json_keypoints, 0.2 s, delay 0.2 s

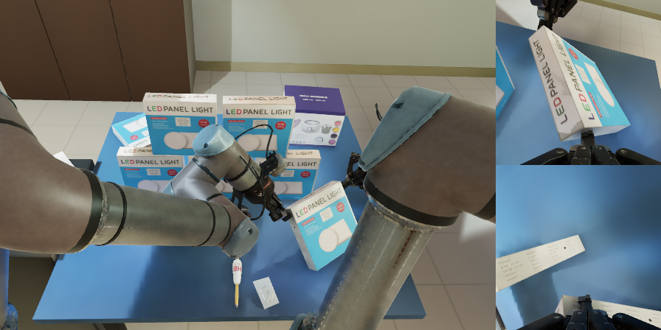R 547 -350 130, 3 63 -77, -42 -69 -59, 0. L 438 -172 130, 0 -59 -81, -97 -19 14, 0. Camera -116 -31 837, 72 -5 -69, -3 -100 4
{"right": {"points": [543.9, -425.9, 222.8, 551.4, -342.8, 136.0, 543.0, -356.7, 124.3]}, "left": {"points": [438.0, -101.0, 226.3, 427.9, -173.9, 131.0, 447.3, -170.1, 128.1]}}

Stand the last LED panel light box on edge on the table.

{"right": {"points": [503.9, -451.9, 236.6, 526.4, -359.2, 163.2, 520.6, -371.5, 148.6]}, "left": {"points": [403.0, -124.0, 259.6, 403.5, -190.1, 159.0, 423.1, -186.1, 158.5]}}
